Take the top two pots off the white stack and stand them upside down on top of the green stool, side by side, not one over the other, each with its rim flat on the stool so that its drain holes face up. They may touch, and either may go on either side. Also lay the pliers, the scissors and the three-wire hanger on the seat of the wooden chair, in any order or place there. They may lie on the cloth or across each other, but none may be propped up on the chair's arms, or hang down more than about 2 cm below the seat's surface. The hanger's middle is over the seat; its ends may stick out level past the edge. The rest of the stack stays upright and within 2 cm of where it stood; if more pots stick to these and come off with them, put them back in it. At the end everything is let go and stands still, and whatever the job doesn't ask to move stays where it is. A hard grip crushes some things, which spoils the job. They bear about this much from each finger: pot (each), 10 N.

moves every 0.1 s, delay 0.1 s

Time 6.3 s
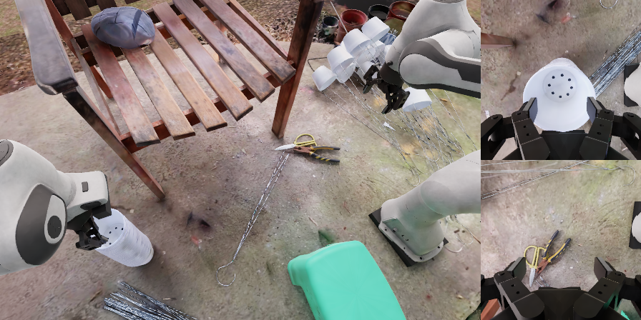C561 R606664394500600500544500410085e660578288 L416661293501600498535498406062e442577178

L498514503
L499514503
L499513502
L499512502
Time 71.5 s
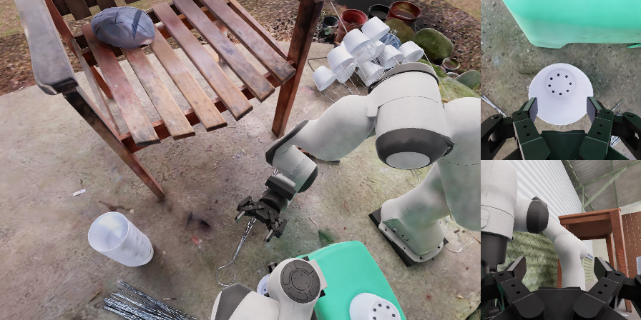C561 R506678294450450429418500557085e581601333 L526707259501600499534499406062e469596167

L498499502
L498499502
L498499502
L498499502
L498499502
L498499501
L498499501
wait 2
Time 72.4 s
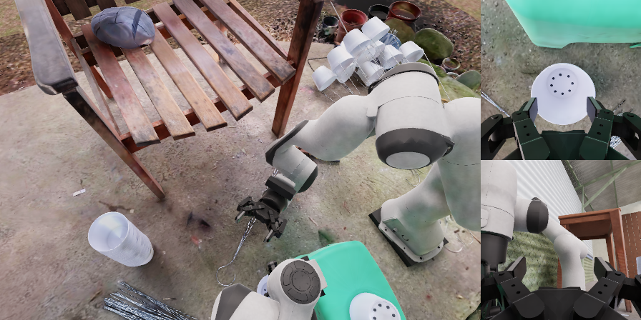C561 R506678294450450429418500557085e581601333 L526707260500600500534500406062e470596166

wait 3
L500503498
L500507497
L500514497
L500519497
L500520499
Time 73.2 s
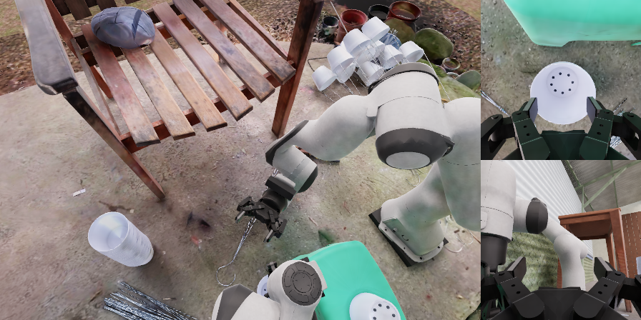C561 R506678294450450429418500557085e581601333 L525709259498600500533500406062e470597166

L502519501
L504517501500498497500
L506515501500498496500
L506513500500498496500
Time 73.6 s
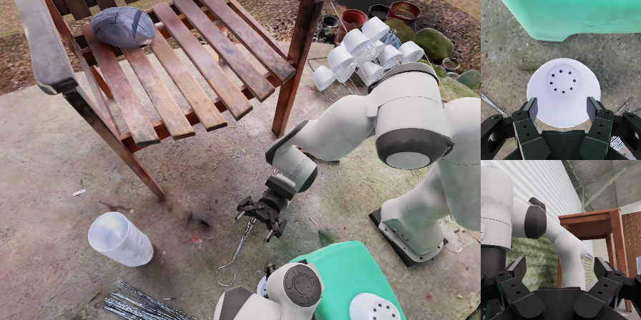C561 R506678294450450429418500557085e581601333 L524714259496600500533502406062e472598167

L506513500500499495500
L507513500500499495500
L506511501500499496500
L505510501499498496500
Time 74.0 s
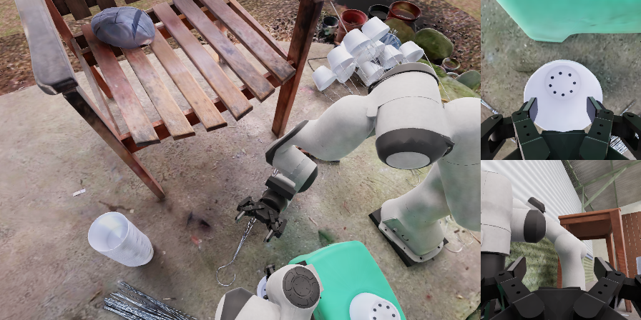C561 R506678294450450429418500557085e581601333 L524716259496600501533502405062e473598167

L505507501499498496500
L506505501500498495500
L507504500500499495500
L507504500500499495500
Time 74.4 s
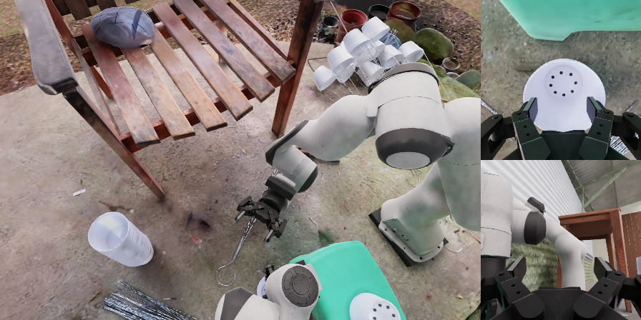C561 R506678294451450429418500557085e581601333 L524717259496600501533502406062e474599168

L507504499500499496500
L504504500499499497500
L502503500
hold
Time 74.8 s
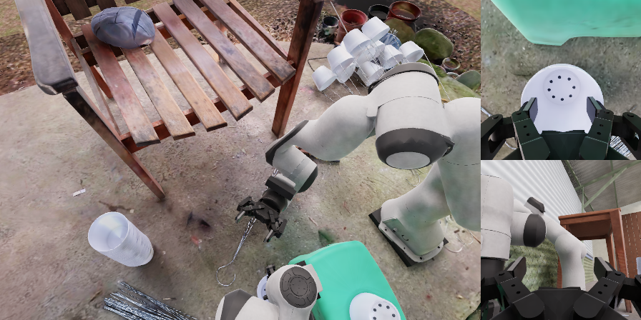C561 R506678294451450429418500557085e581601333 L525718259499600500534501406062e474599168

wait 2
L501499498
L501499498
L501499498
L501499498
L501499498
L501499498
L501499498
hold
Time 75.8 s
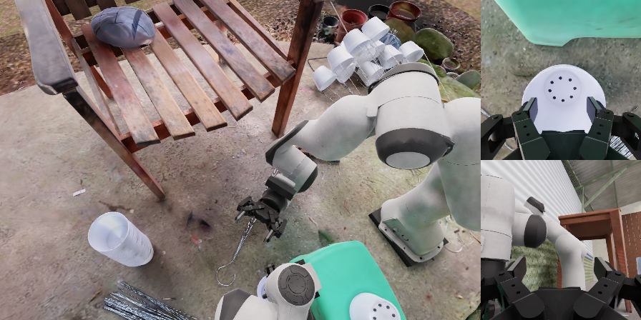C561 R506678294451450429418500557085e581601333 L525718260500600500534500406062e475599169

hold
hold
hold
hold
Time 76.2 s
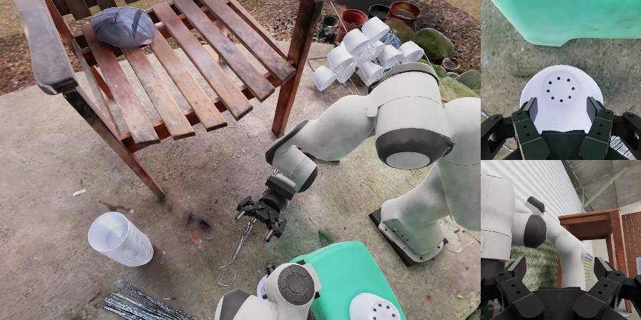C561 R506678294451450429418500557085e581601333 L526718259500600499534499406062e474598169

hold
L499500501501500500517
L499500500501500500517
L499500500501500500516
hold
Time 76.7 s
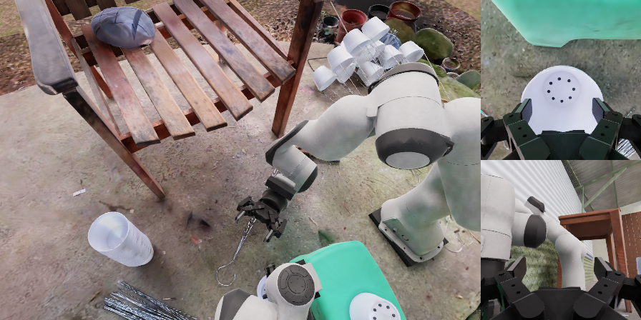C561 R506678294451450429418500557085e581601333 L526718259500600500534500406077e474598169

hold
hold
L498501500
L498501500
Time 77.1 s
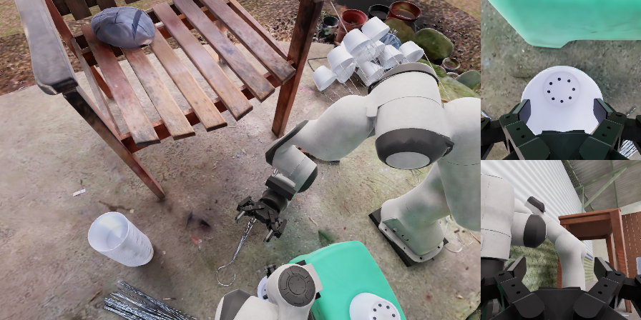C561 R506678294451450429418500557085e581601333 L526718259501600500533500406079e474598169

L498501500
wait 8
L498497500
L497495500
L494488499
L494481498
L493471497
L491464496
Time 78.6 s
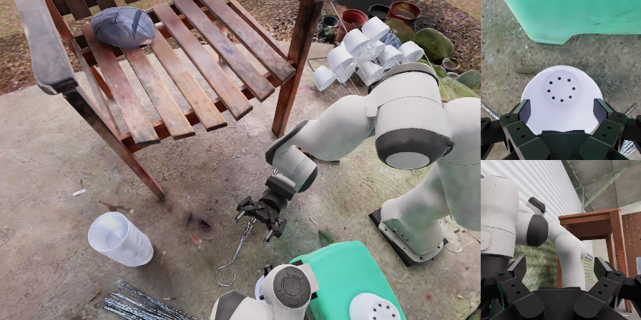C561 R506678294451450429418500557085e581601333 L524716260502600501534501406079e471597167

L488457496
L486452496498500503500
L489461497499500503500
L489460500499500503500
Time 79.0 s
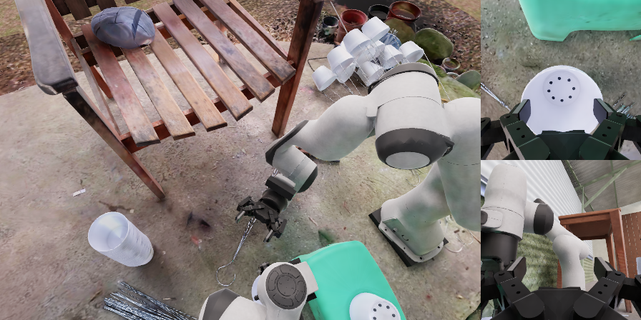C561 R506678294451450429418500557085e581601333 L520703259503600500534499406079e463594164

L488459502500500504500
L488461503501499504500
L488456505501499504500
Re502499506 L487452507502499504500
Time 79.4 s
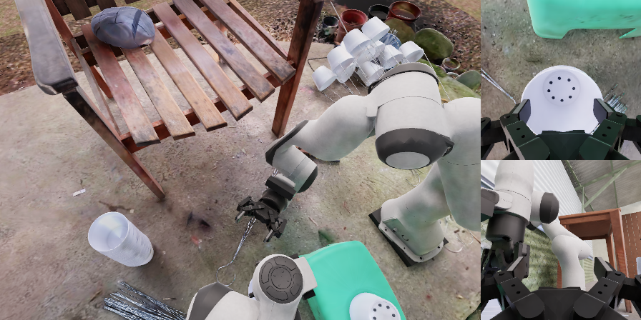C561 R506678294451450429418500557085e581601333 L518693259504600498533497406079e458592163

Re502499506 L488453507503499504500
L489449508503499504500
L489446508503500505500
L490448508503500505500
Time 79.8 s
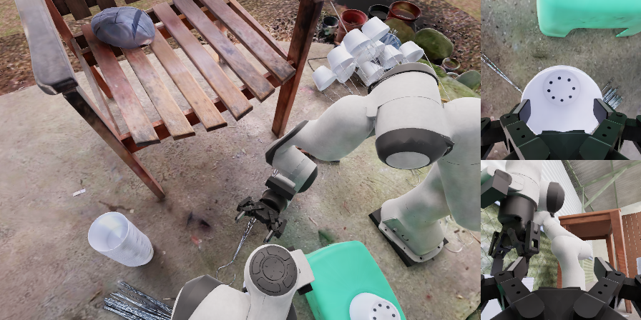C561 R506678294451450429418500557085e581601333 L515684261504600498534496406079e455592161

L489446509503499504500
L487446510503499504500
L487452509502499505500
R501500497 L485452514502500505500
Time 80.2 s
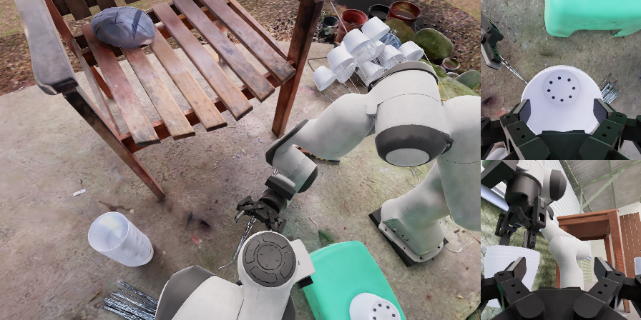C561 R506678294450450430419500558085e581601334 L512670264504600498534497406079e453592160

R499499495 L482453518502500505500
R499499495 L485462516502500505500
R496497492 L482465522501500504500
R493496489 L479467527501501504500
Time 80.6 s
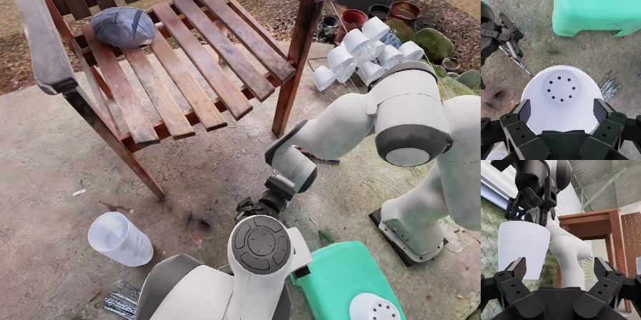C561 R505678293450450429418500557085e581601334 L508661268504600500535498406079e452591161

R489494484 L476470533501501505500
R486492481 L477474534500501504500
R487492484 L483479527499501504500
R485492485 L486483522498501504500
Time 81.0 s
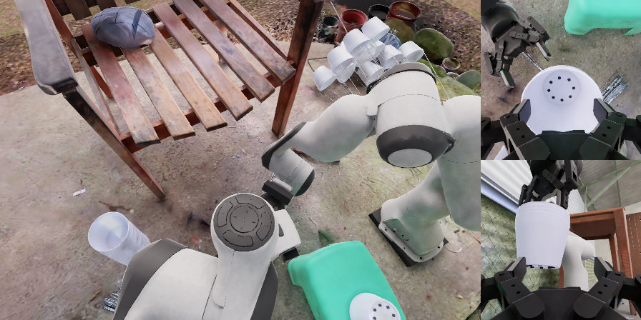C561 R503677288453450428417499555085e581601333 L502656276503600502535500406079e454590163

R485492486500503498500e504494494 L489484519498502504500
R485492486499503498500e504494493 L490485517499502504500
R488491489499503498500 L491485515499502504500
R489491493499503498500 L492485513500501504500
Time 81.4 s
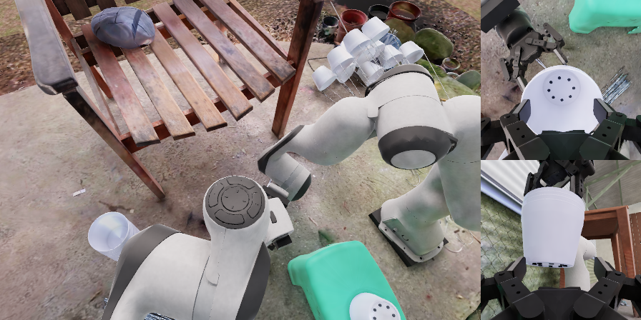C561 R501676284453450427417498555085e581601333 L500655279503600500535499406079e455588166

R490492496499503498500 L492485512500501503500
R490491496499503498500 L492485512500501503500
R490491495499503498500 L492486512500502504500
R490491494499503498500 L493486511500502504500
